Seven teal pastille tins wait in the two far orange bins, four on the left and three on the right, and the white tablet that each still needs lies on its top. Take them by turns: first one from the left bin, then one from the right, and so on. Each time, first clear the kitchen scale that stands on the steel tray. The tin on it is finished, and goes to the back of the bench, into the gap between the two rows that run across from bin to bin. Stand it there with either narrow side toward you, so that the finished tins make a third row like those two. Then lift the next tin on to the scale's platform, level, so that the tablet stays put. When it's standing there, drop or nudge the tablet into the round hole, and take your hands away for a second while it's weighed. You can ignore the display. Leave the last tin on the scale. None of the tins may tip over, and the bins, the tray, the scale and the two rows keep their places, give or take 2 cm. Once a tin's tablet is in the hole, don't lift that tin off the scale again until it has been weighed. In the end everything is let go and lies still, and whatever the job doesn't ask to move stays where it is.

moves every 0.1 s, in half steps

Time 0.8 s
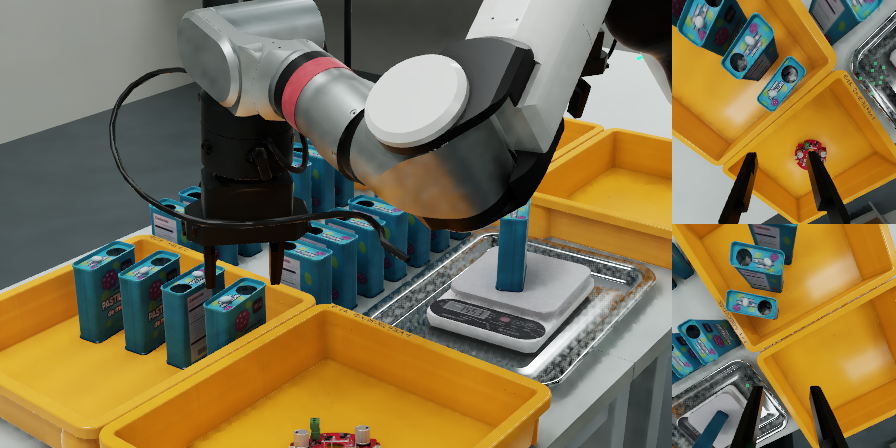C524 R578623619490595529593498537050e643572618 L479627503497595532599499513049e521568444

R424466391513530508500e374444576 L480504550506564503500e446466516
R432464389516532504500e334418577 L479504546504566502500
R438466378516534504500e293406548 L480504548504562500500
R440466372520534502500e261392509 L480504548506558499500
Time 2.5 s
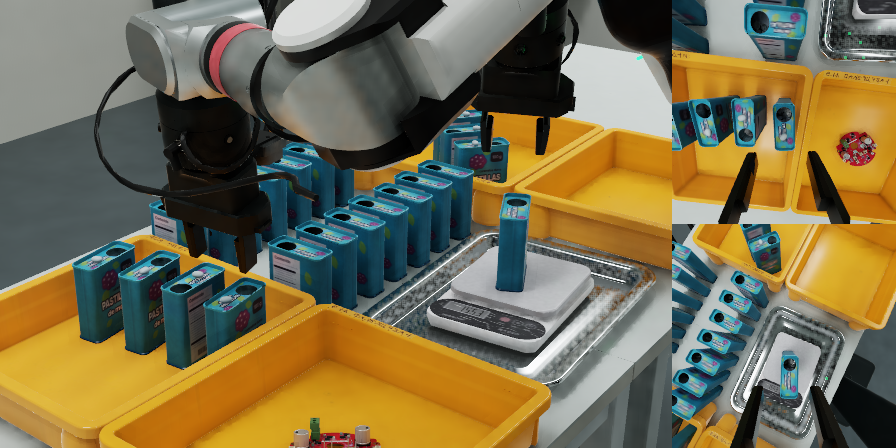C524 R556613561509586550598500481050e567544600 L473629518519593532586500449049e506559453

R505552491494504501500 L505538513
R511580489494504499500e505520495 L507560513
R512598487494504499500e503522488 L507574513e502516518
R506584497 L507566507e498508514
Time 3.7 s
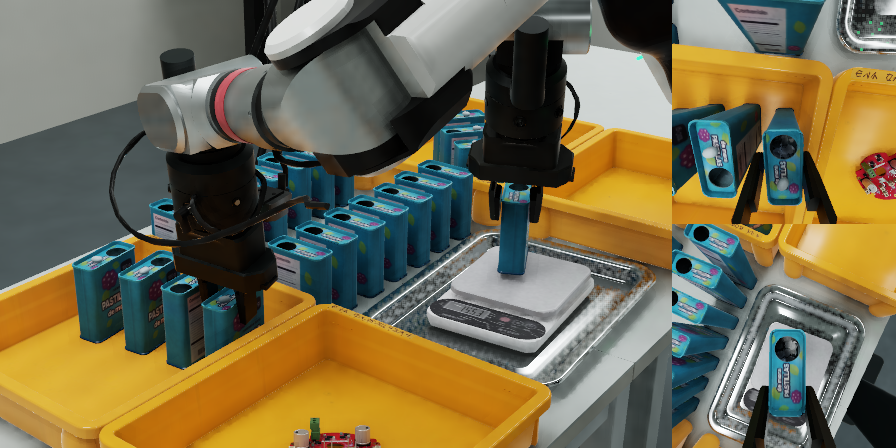C524 R558632559510588546598500479034e568547598 L475645520520593532586500448034e504560457

R487450509 L502462500
R487456509 L496452500e480452486
R489466505e490456503 L496456498e480450486
R496482504e490466499 L494474497
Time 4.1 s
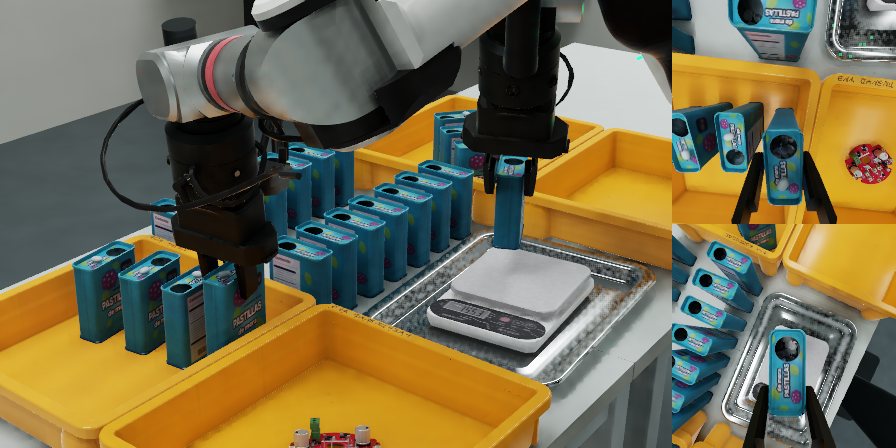C524 R555625560510588546598500479034e567542600 L475637520520593532586500448034e502555455

R496492504 L498490500
hold
hold
hold
hold
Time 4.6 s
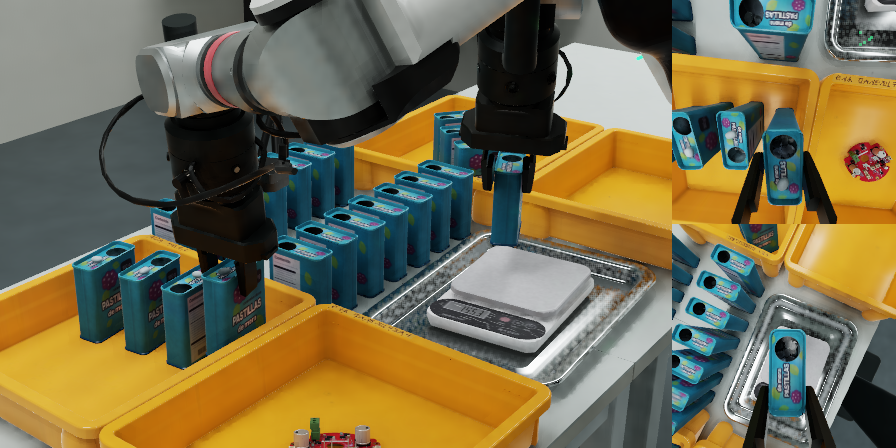C524 R555624561510588546598500479034e566540600 L475637520520593532586500448034e502554454

hold
hold
hold
hold
R487482509500490500490 L500480500
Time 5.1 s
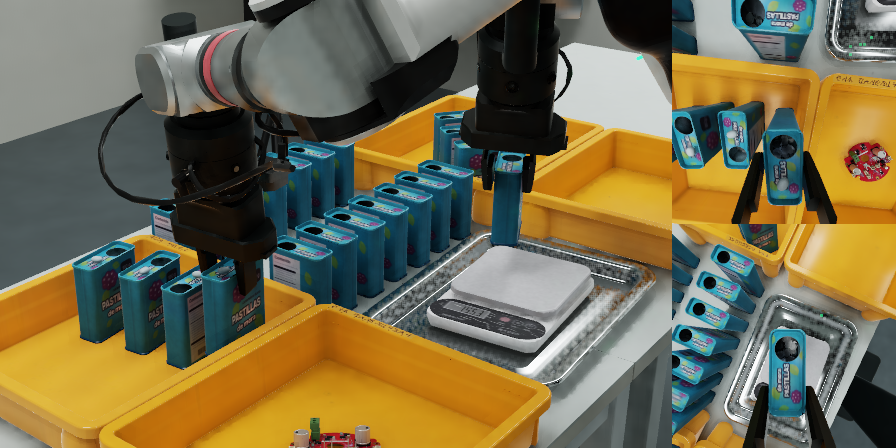C524 R555624561510588546598500480034e566539600 L475636520520593532586500448034e501552454

R472462519500482500490 L500462500
R437448537500466502490 L505438505500492502490
R415446553500450502490 L513424508500486502490
R396464564500444502490 L527434513500476500490
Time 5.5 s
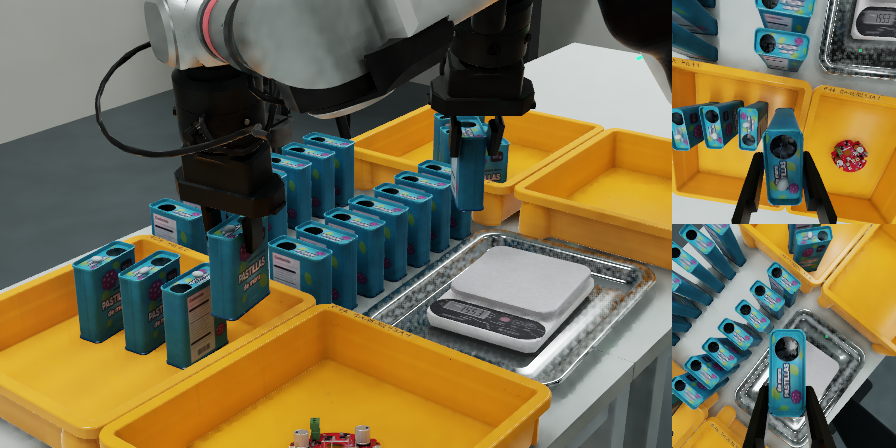C524 R542615569496589546599499511034e568531606 L477623522516593534590500456034e500547452

R389482570500440502490 L536452516500466500490
R391494574502440502490 L544468519500466500490
R393498574502440502490 L542476519500466502490
R393500574500440502490e521512527 L542484519500466500490
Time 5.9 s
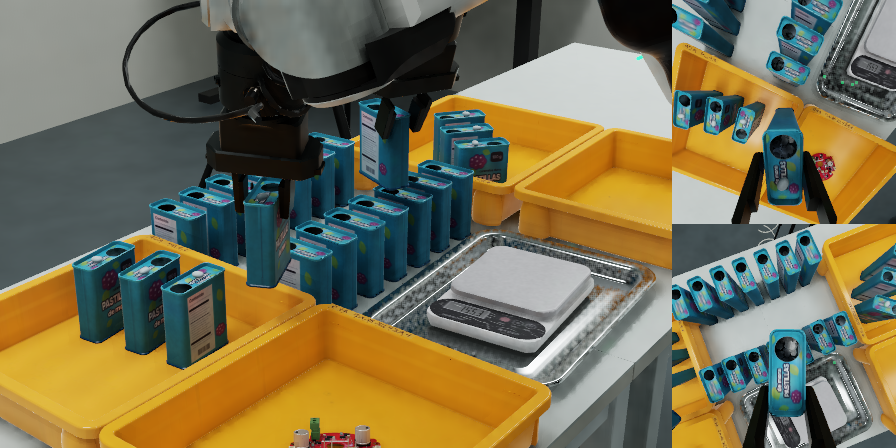C524 R519614584474588539583499556034e571527611 L485617526506593537598500482034e500545450

R393502574500440502490e518520522 L544490521500466500490
R413532558498454502490 L544494523500464500490
R430558546500464502490 L545494525500464500490
R467598522500480500490 L545496525500466500490
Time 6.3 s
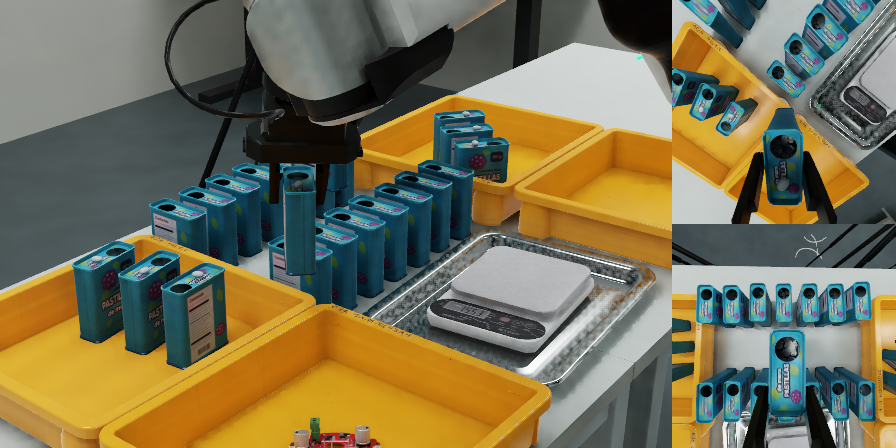C524 R502622595462588528560500580034e573534612 L494615530496593537599501511034e500550454

R491622507 L545498527502466500490
R506618497 L545500525502466500490
R504596498e502572466 L545500525500466498490
R500560500e505552476 L547500526500464498490
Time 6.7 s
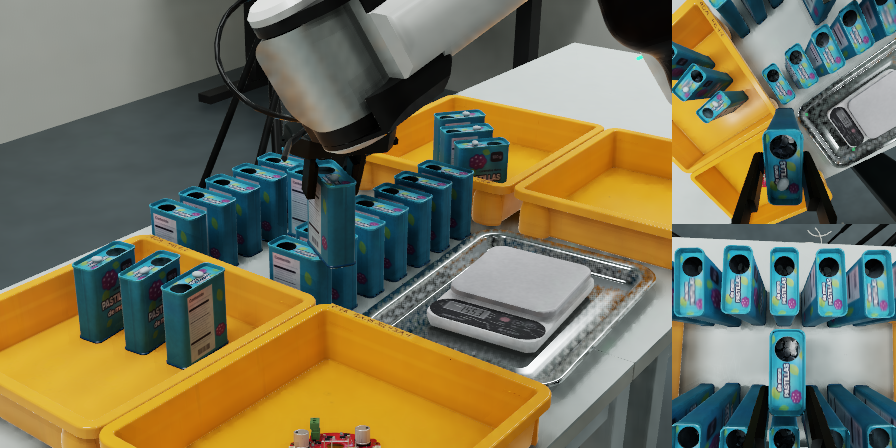C524 R502642596462588528559500580034e572547606 L502615534486593534593500538034e501558461

R502536496 L545500527502464500490
R498512498 L549500528502464500490e498524556
R498504498 L553500528500460500490e495520564
R498500498500500500514 L560498535500450500490
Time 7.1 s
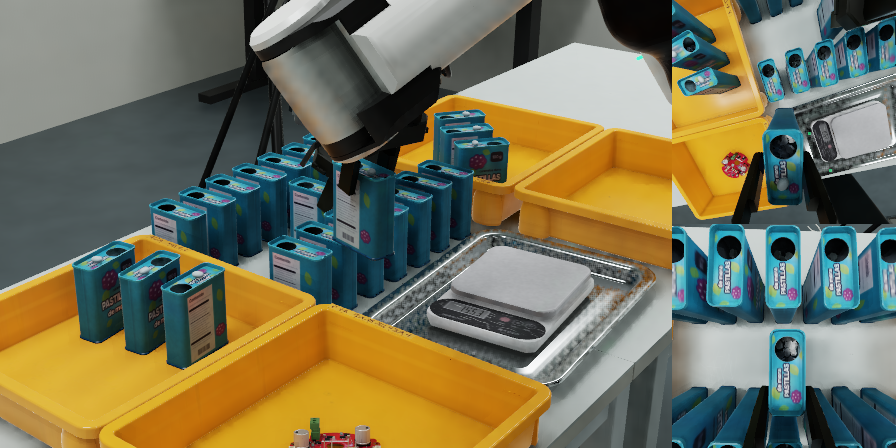C524 R502645596462588528560500580035e572550605 L512615539475593528576501565034e501563473

R498500498500500500507 L574498541502442500490
R498482498 L582498544502440500490
R498464498 L576498543500438502490e476450634
R496442500 L575498545500436502490e494452636
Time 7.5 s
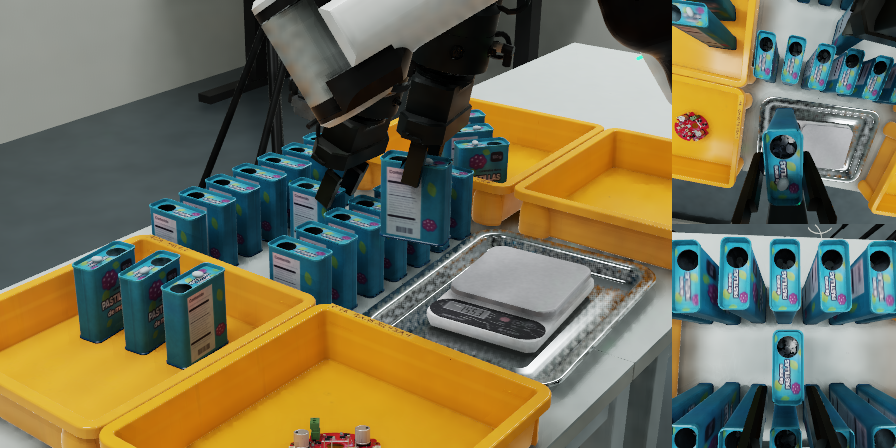C524 R502641595462588528560500580041e572547607 L528616547466593514537500593034e500562495

R498432500 L577498547500434502490e517464633
R496440500 L579504545500436502490
R498456502 L580510543500438502490
R500478500 L580524539498438500490e557508583
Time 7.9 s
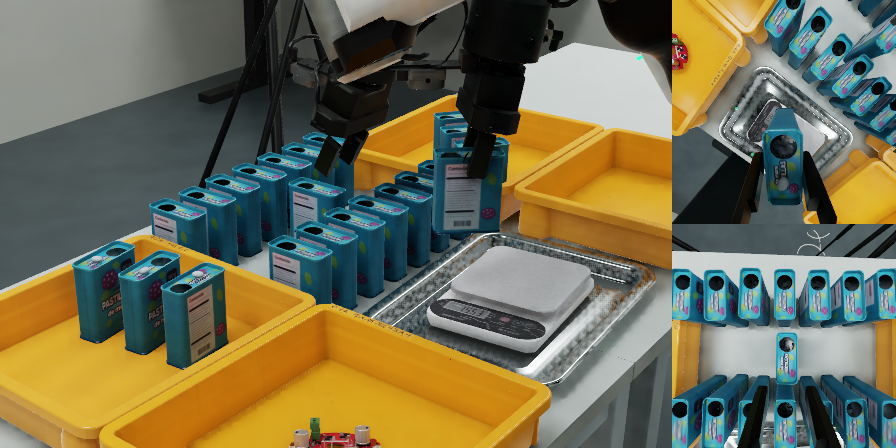C524 R502631595462588528560500580041e573541610 L544617555463593495487500599034e508560517

R500492500 L578532539500438500490
L567550532500448500490
L560564525498456500490
L541570515498470500490e536512522
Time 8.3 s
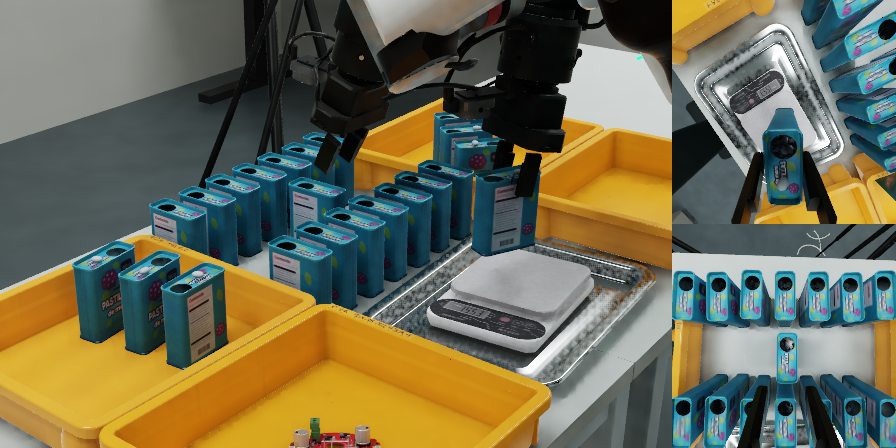C524 R502630595462588528560500580041e573541611 L556628562467593482452500588034e519565526

L527568509498484498490e518500516
L504546504500494502490
L502526500
L502512498
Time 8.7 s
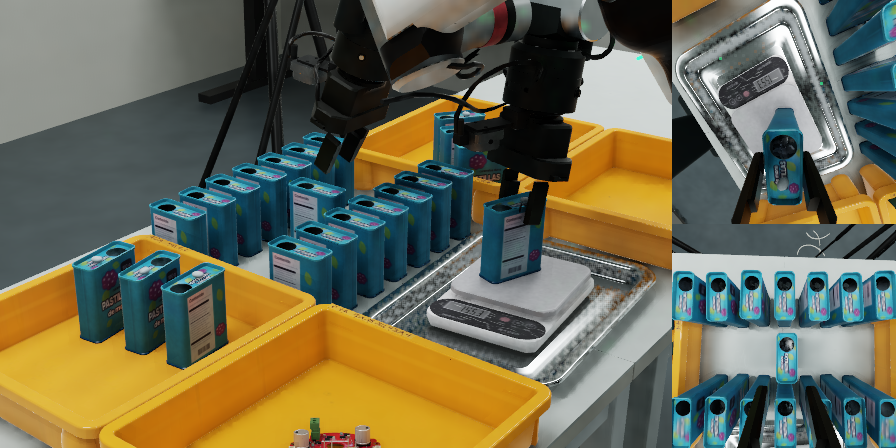C524 R502630595462588528560500580041e573541611 L558636563468593481448499585034e521565528

L502506498e497488510
L502504498498500500517e494480513
L502504498498500500517
L500484500503500494512
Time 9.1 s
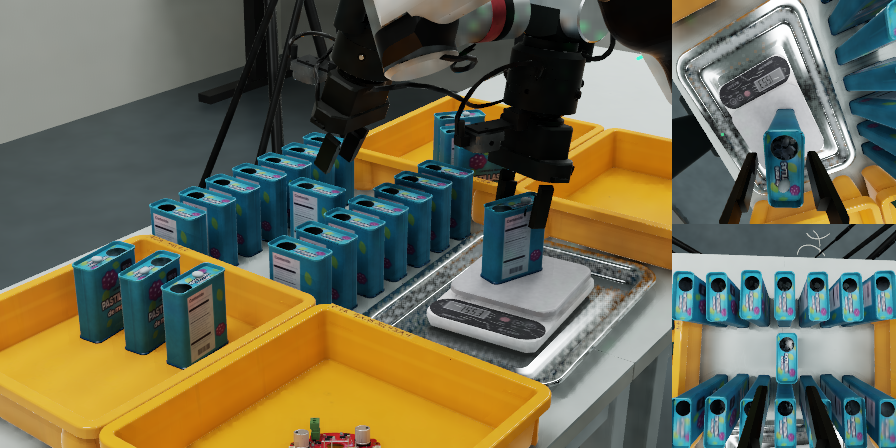C524 R502630595462588528560500580041e573541611 L559636562469593481448500585049e519562529

L504468502508500487500
L502456502510500485500e455462491
L504452502510500483500e455458489
L498462504507500489500
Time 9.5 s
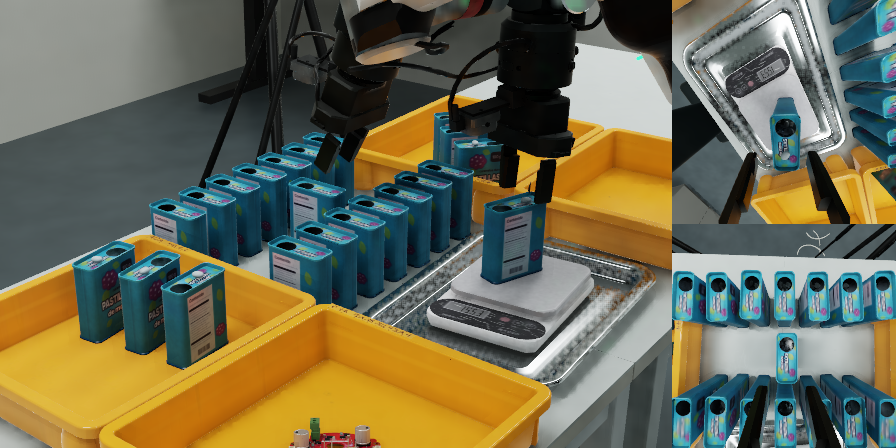C524 R502630595462588528560500580041e573541611 L559628563479597487448500585049e513558526

L498478502505500493500
L500492498
hold
Le499490506
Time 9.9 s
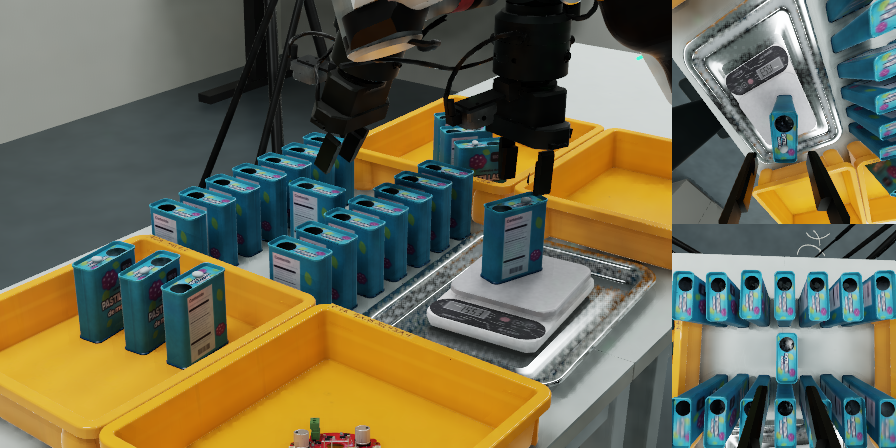C524 R502630595462588528560500580041e573541611 L559626563481598489448500585049e511557525

Le499490506
hold
hold
hold
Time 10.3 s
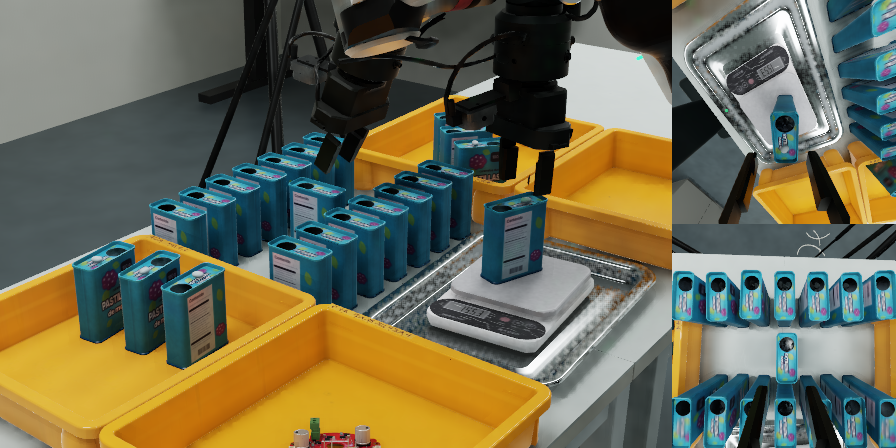C524 R502630595462588528560500580041e573541611 L559626563481598488448500586049e510556525

hold
hold
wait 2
R518498516500492500509 L512502497507500489500
R537498532498482498509 L525504495515500478500
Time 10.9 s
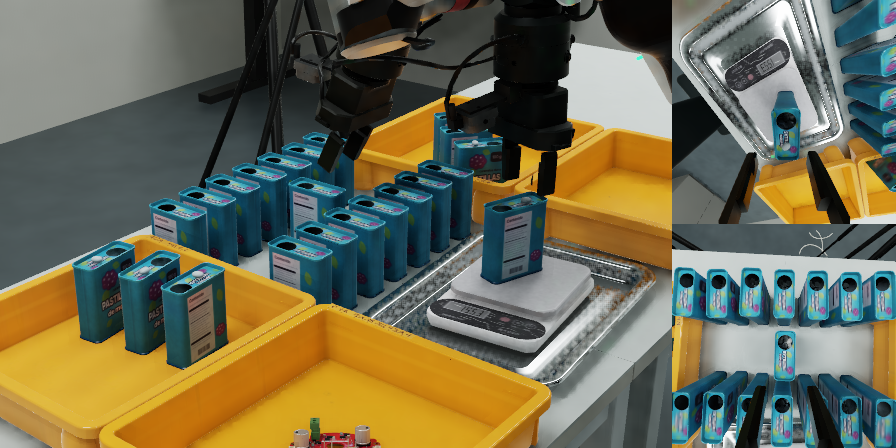C524 R504629597461588526556500583046e576540614 L561626563486599492448500586049e509556522

R562498559498472496506 L535506490520500466500
R581500568498464496500 L542506489523500458500
R593500579498462496500 L534512486520498464500
R595498580498462496500 L526520487515498472500e491538422
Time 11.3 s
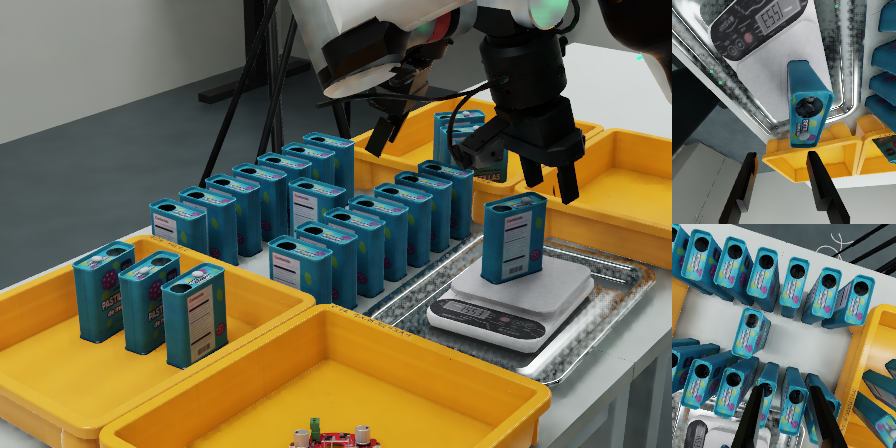C524 R520629611458590514532500595049e591535629 L569628561512599508448500586049e503561509

R595498582499462494500e604486558 L515518492508500485500e501530454
R595498580499462494500e601488546 L505516495
R593498579498462496500 L496506500
R593496581500462496500 L491502495
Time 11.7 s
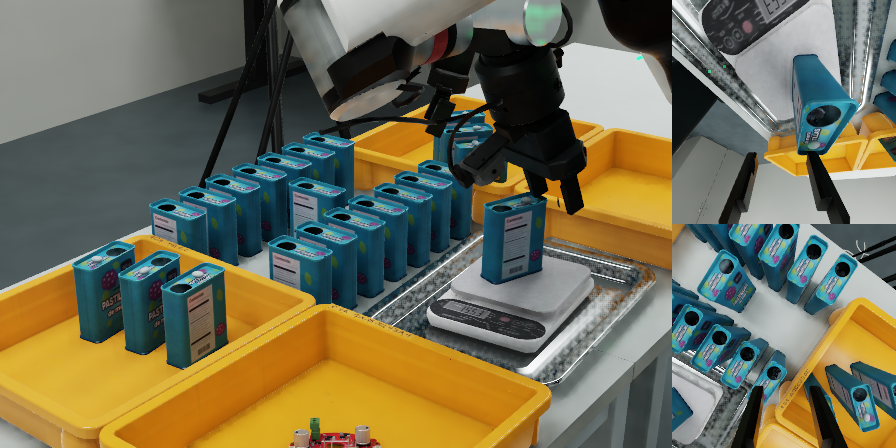C524 R540628627459591501501500600049e611531638 L569630560516598510448500585049e503565503

R592498577501464494500 L481500490
R588498573501466494500 L479500488
R566498558500476496500 L476500485
R545500544500484498500e538500502 L478500485
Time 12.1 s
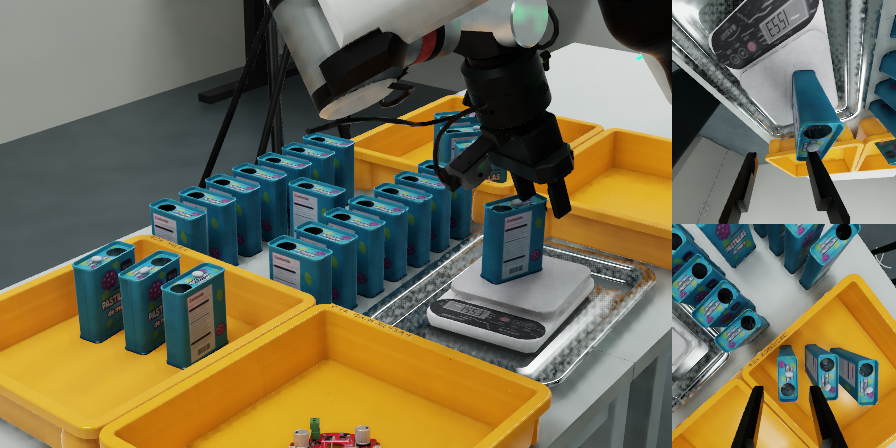C524 R555627640463593492479500598049e623527640 L565630558516598510448500586049e501563499

R520500518500492500500e520506500 L478500485
R507502507 L478500485
L485478494498500502500
L494458501495500507500
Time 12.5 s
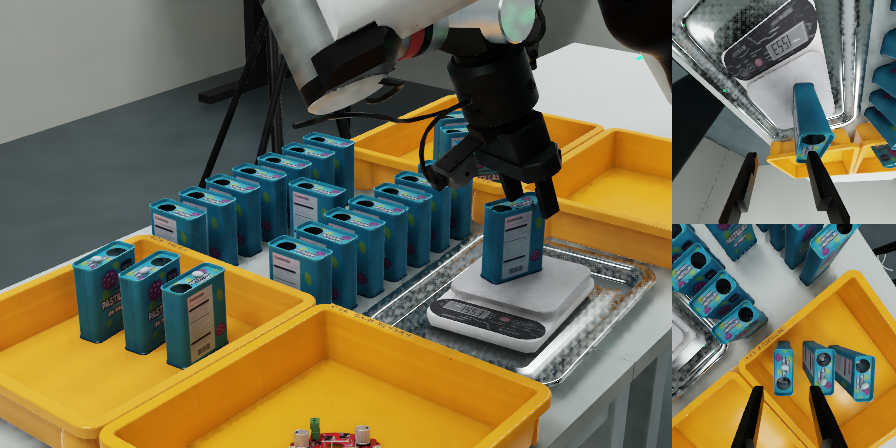C524 R557627641464593492477500597049e625527640 L561628555514599508448501585049e500560499

L498450520487500525500e515490576
L501452530477502540500e542488626
L505454541475504545500
L502458538474504547500
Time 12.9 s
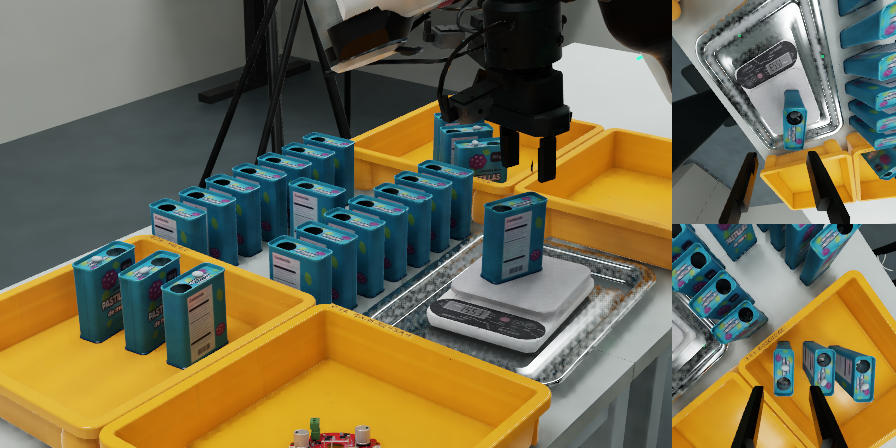C524 R557627641464593492477500597049e625527640 L559619560486599490447501585049e507556519

L503468529479504538500
L503476523487504527500e547446578
L503490510492502513500e521460543
L499496508
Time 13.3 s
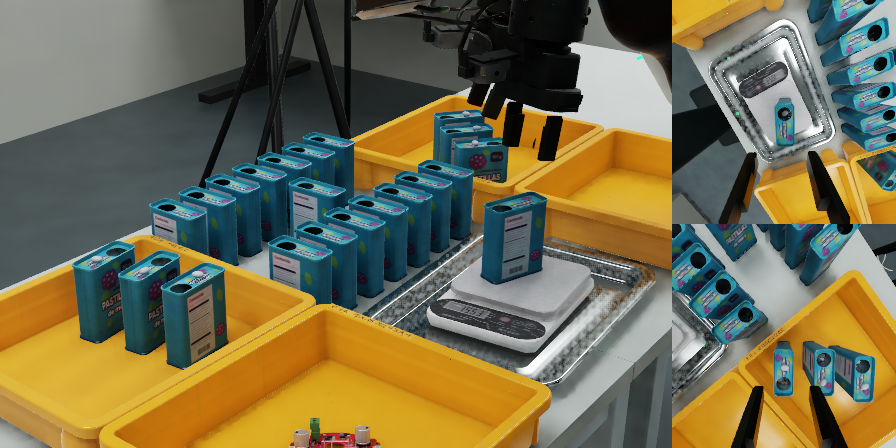C524 R557627641464593492477500597049e625527640 L560615563471594482448500585049e515549534

hold
hold
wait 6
R504518500 L496522498500500502500
R506538499 L493546495498500504500
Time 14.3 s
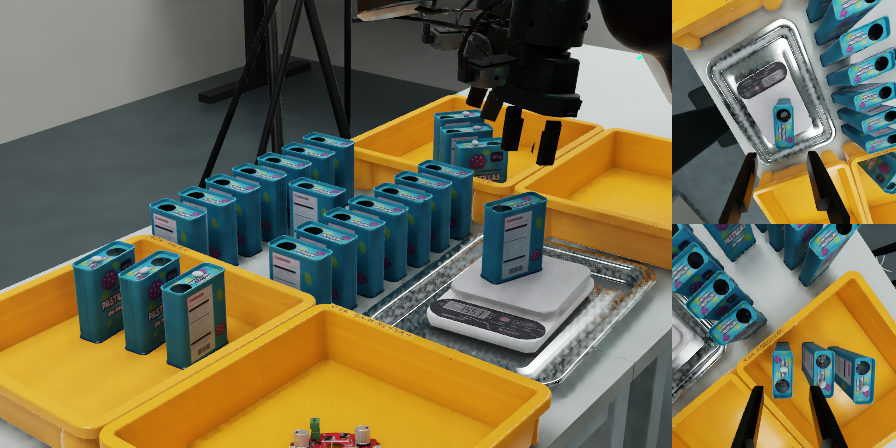C524 R557629642463593492477499597049e624529640 L559618564470594482448500586049e515549534

R513564495 L493574491496498504500
R513578495 L493588493498498504500e514522500
R511570495 L495578491e512516501
R508556497 L496560498
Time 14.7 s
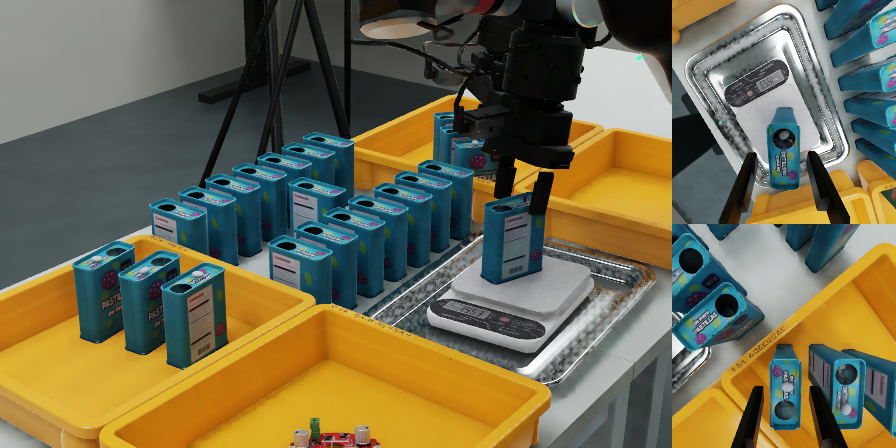C524 R558642641463593492477500597049e622536639 L558633563468593481448500585049e518554534

R504530498500500500476 L500532500500500500476
R506512499500500500476 L502512498498500500476
R504502500500500500486 L500502500500500500486
R504502500498500500491 L500502500500500500492
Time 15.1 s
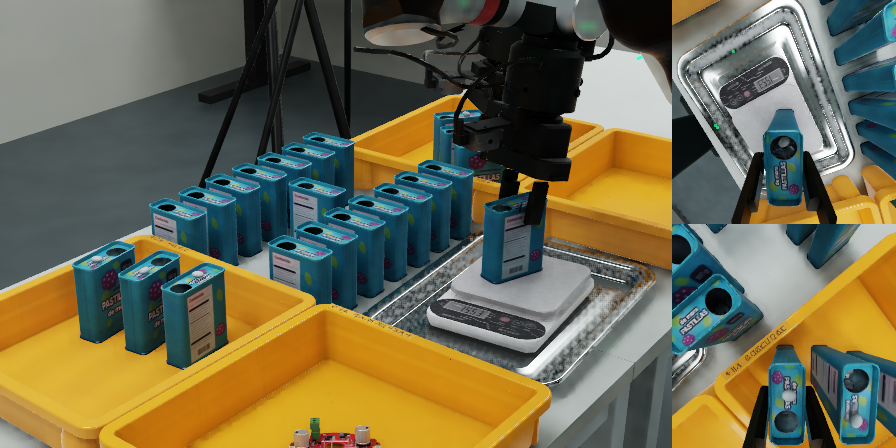C524 R558644641463593492477500597034e621537639 L558636563468593480448500585034e519555534

R504502500498500500492 L500488500500500500492
R504502500500500498492 L498476502500500500492
R504482500 L491458507
R502462500 L485450510
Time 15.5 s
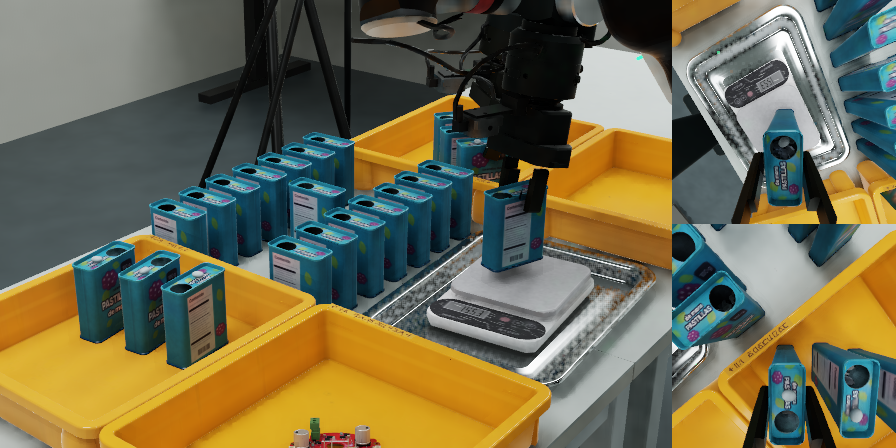C524 R559643641464593491477500597034e622536639 L557631563468593480448501585034e517552534

R496452502 L487456511
R494454501e520482504 L489466509
R496472502e514492502 L494482503e493474505
R496490502 L496492502e495480505
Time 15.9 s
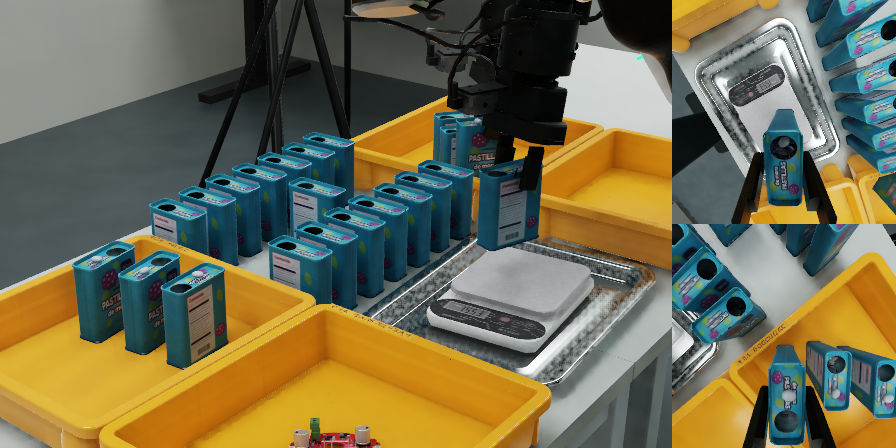C524 R558636641464593492477500597034e624533640 L556625564468593480448501585034e516548535

L496496502
hold
hold
hold
hold
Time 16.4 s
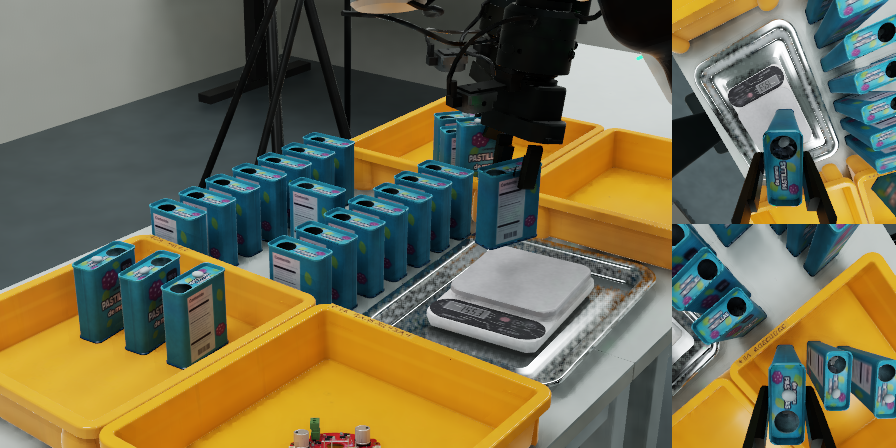C524 R558636641464593491477500597034e625532640 L556625564468593480448500585034e515547535

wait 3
R500480500 L485482504500508500490
R500460500 L469464510500516500490
R497434494 L435452525502530500490
R498422484 L414448532502540500490
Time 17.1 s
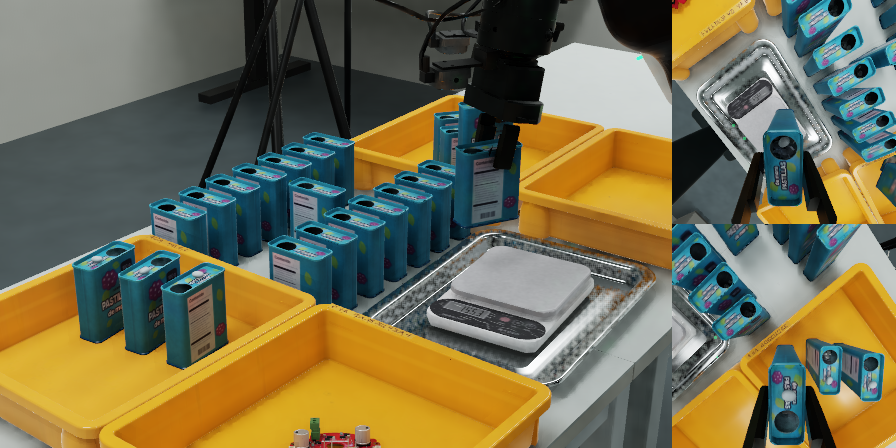C524 R559627640464593491477500597034e627528640 L547618567465593486464501593034e511542533

R496430469 L393464540502546500490
R497446459 L386484541502552500490
R498464451 L381496541502552502490
R497472453500496502490 L381498541500552502490
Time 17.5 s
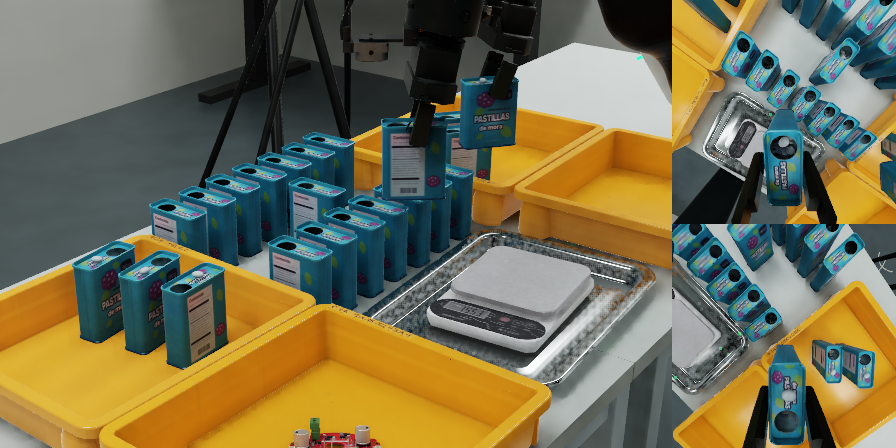C524 R558617631464593491477500597034e629522640 L524614576463593501505500600034e503535526

R500480452 L381500541500552502490
R499484454 L381500541502552500490
R500490452 L381504541502552500490e485512474
R498492451 L381508539500550500490e492520483
